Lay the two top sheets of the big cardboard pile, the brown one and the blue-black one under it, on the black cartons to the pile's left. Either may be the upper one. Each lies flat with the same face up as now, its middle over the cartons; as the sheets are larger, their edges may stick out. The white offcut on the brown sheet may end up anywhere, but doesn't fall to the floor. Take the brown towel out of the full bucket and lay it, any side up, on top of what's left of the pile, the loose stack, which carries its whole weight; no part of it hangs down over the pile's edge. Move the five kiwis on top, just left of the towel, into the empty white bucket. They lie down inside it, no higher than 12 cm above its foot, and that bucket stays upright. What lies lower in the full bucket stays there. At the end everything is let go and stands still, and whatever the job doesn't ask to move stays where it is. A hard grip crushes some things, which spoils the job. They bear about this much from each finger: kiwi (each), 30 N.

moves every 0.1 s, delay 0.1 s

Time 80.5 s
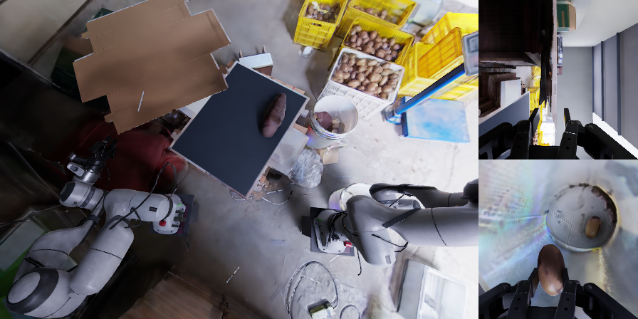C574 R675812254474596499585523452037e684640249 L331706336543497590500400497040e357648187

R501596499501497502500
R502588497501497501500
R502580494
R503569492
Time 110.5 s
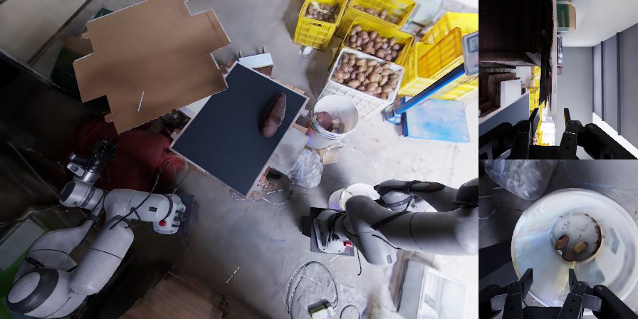C574 R678779266484599495596517521056e651610246 L331706336543497590500400497040e357648187

R474480585508486500500
R475483587508486501500
R477484591508486501500
R478484595509486501500
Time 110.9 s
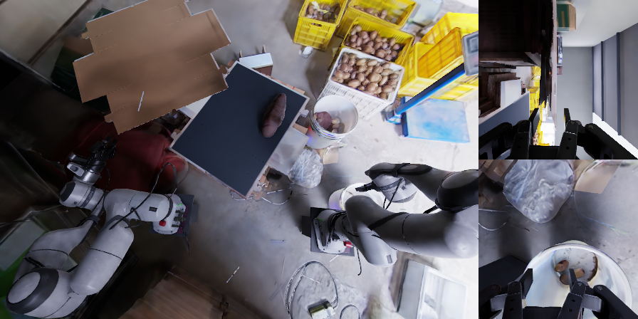C574 R670774286485599499593514535056e643607250 L331706336543497590500400497040e357648187

R478484599509487502500
R476485600510487503500
R474486602510488503500
R472488604510489504500
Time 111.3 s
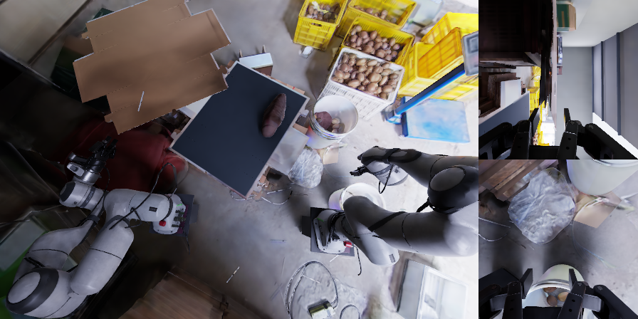C574 R662768314486599506585509552056e640608255 L331706336543497590500400497040e357648187

R471489605509489505500
R470490605509489505500
R471492605509488505500
R472494604509488505500
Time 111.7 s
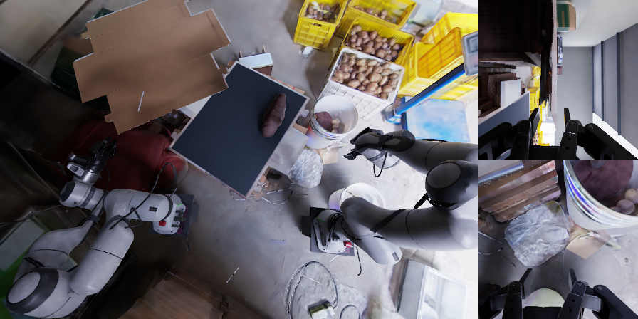C574 R653764341484598513576504565056e642611262 L331706336543497590500400497040e357648187

R473497602509487505500
R475501602510486504500
R477506600511484504500
R478510599511482504500
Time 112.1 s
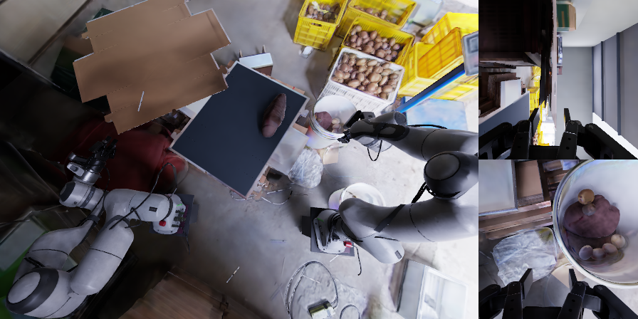C574 R646761363481596519566498575056e647616270 L331706336543497590500400497040e357648187

R481515597513480504500
R483520596513478504500
R484530586512481504500
R483539577510484504500
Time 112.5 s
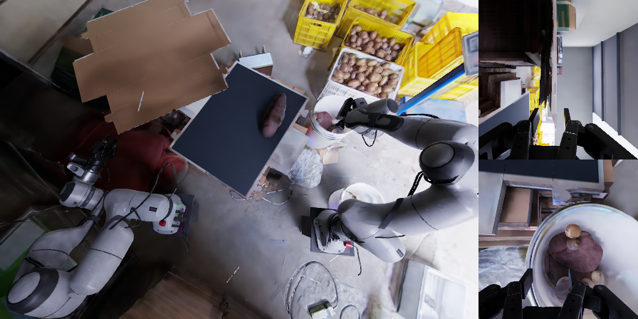C574 R639762387475593527549489587056e653627280 L331706336543497590500400497040e357648187

R484546562507490503500
R485550550504494503500
R491539537503497502500
R496526529
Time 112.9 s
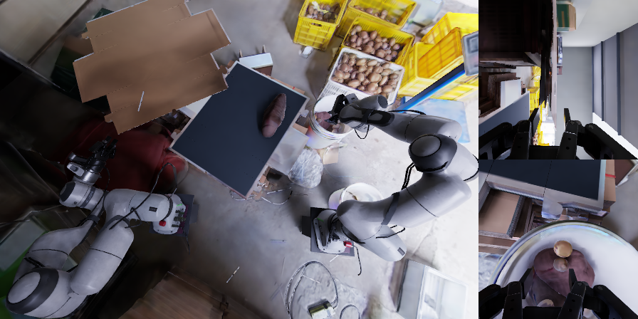C574 R633772400468591528538485591056e658640290 L331706336543497590500400497040e357648187

R502514522
R505507519
R505505516
R503505514
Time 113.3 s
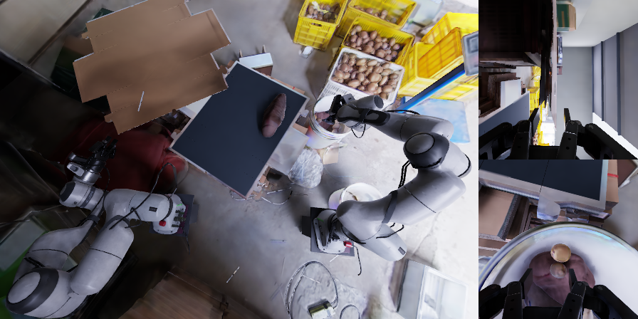C574 R632775403467590529537485591056e658645294 L331706336543497590500400497040e357648187

R501507512
R500507508
R500505505
R500502503
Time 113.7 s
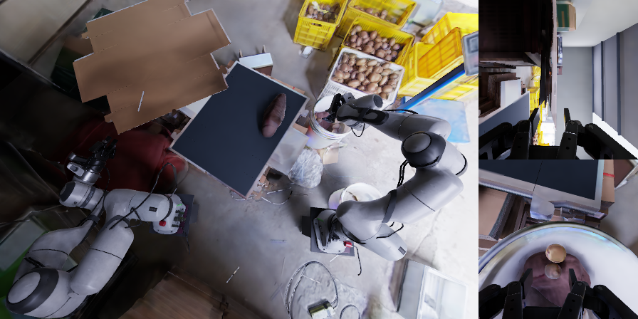C574 R632777406467590530537483591056e658647295 L331706336543497590500400497040e357648187

hold
R501498499
R500497498
R500498498
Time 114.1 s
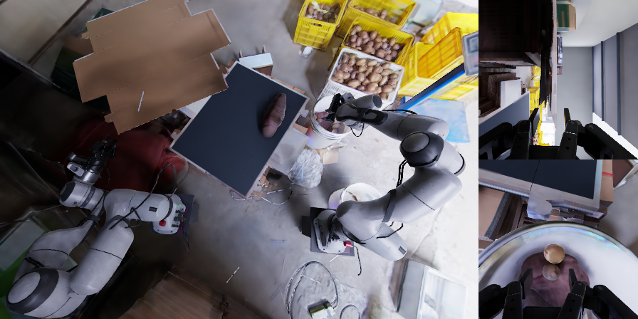C574 R633778407467590530538483591056e658649295 L331706336543497590500400497040e357648187

R500498498
R500498498
R500498498
R500498498
R500498498
R498504500
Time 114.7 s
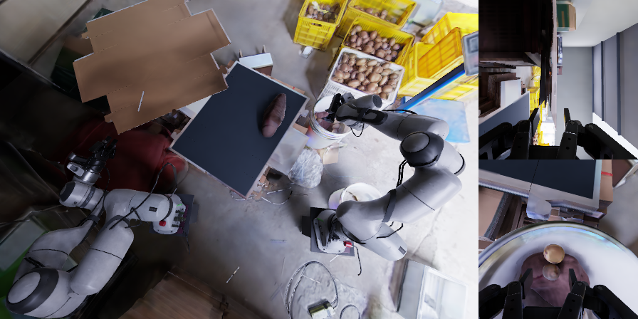C574 R633778407468590530538483591056e658649296 L331706336543497590500400497040e357648187

R495509502
R491521506
R488531511
R486539515
R486544519
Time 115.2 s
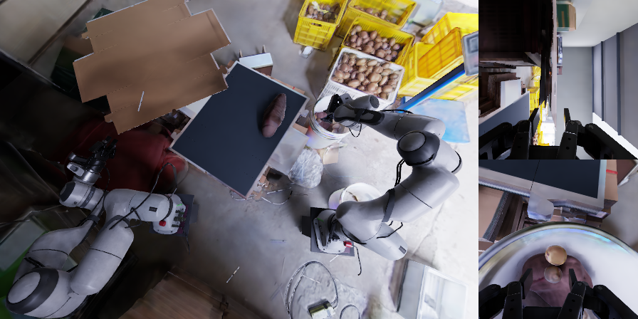C574 R630782407468590529538484591056e657652298 L331706336543497590500400497040e357648187

R488544520
R490542520
R492537519
R494532517
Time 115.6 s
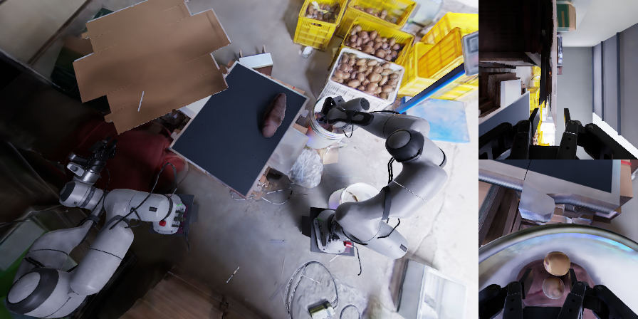C574 R626791410468590529537484591056e655659302 L331706336543497590500400497040e357648187

R495527515
R496523514
R497519512
R498517510
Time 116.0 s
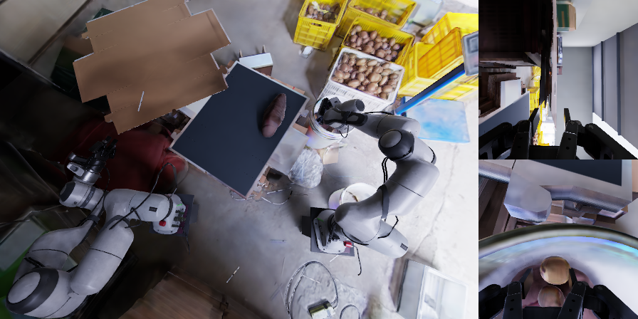C574 R624797413468590529538484591056e653665305 L331706336543497590500400497040e357648187

R500513508
R501511507
R501509506
R501508505
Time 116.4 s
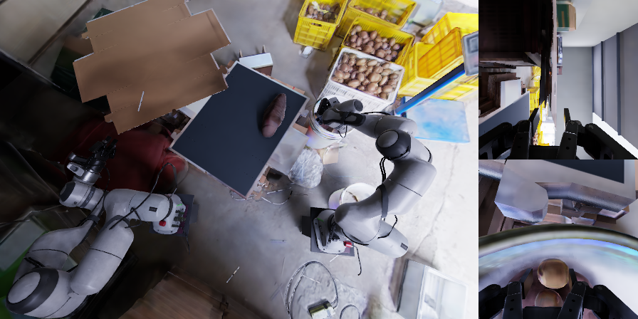C574 R624799414468590530538483591056e652667306 L331706336543497590500400497040e357648187

R500508504
R500509503
R500508503
R500506502
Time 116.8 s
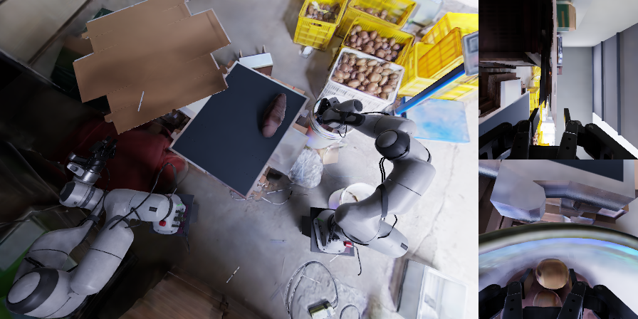C574 R624800414468590530538483591056e652668306 L331706336543497590500400497040e357648187

R500503502
hold
hold
hold
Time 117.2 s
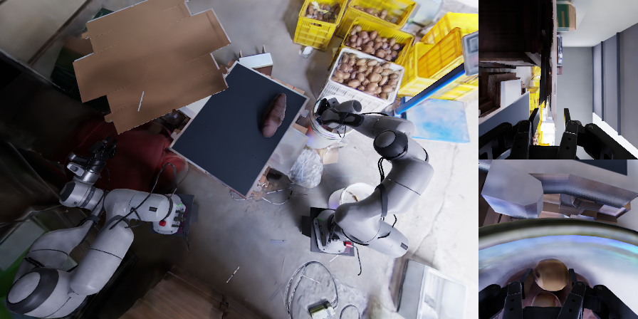C574 R624801415468590530538483591056e652670307 L331706336543497590500400497040e357648187

hold
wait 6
R500499499500500500493
R500499499500500500493
R500499499500500500495
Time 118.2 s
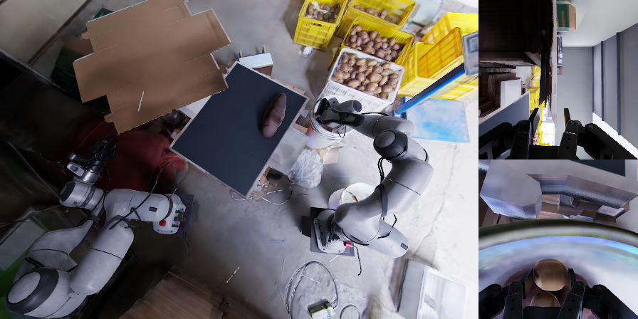C574 R624801415468590530538483591051e652670307 L331706336543497590500400497040e357648187

R500499498
R500499498
R500499498
R500499498
R500499498
R500499498
R500499498
R501502499
R501505499
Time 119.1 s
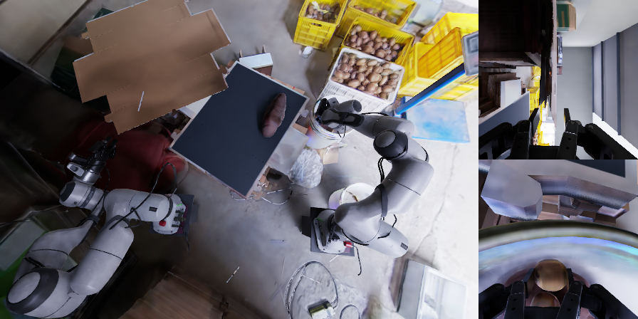C574 R624801415468590531538483591049e652670307 L331706336543497590500400497040e357648187

R501508500
R501510500
R501510501
R501512502
R501514503
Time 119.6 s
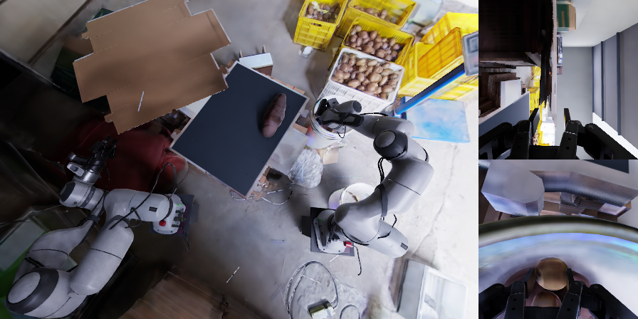C574 R624802414468590530538483591049e652670307 L331706336543497590500400497040e357648187

R501513504
R500513504
R500512503
R500512503
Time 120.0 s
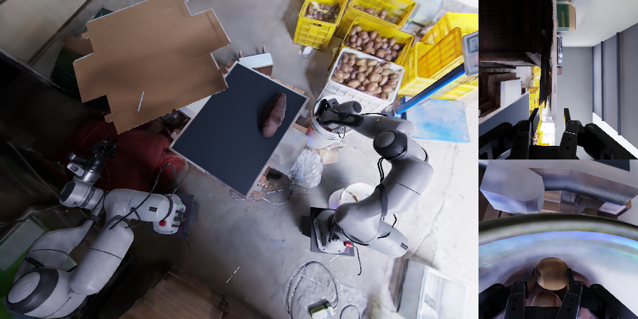C574 R624802415468590531539483591049e652670307 L331706336543497590500400497040e357648187

R500512503
R500512503
R500511503
R500510503
R500510503
R500510503
R500510503
R500510503
R500510503
R500510503
R500510503
R500510503
R500510503
R500500501
R500489499
R503479496
R505469493
R509457488
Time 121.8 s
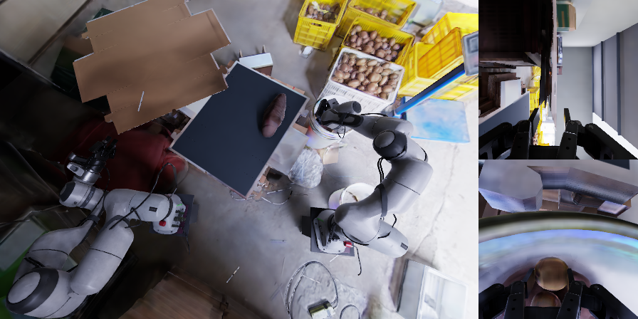C574 R625802415468590531539482590049e653669306 L331706336543497590500400497040e357648187

R512448483
R509456482
R505467482
R499480483497499501500
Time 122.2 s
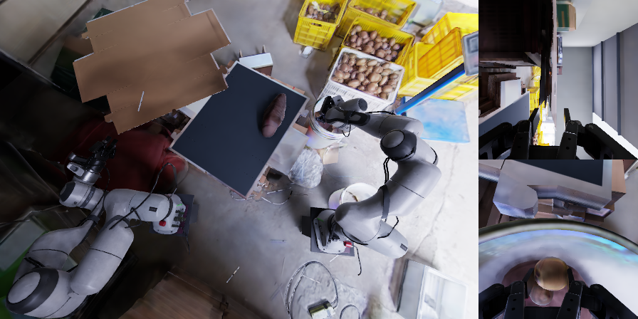C574 R628793415469589533539480590049e654663304 L331706336543497590500400497040e357648187

R495487486497499501500
R494490489497499501500
R496489491497499501500
R498489493
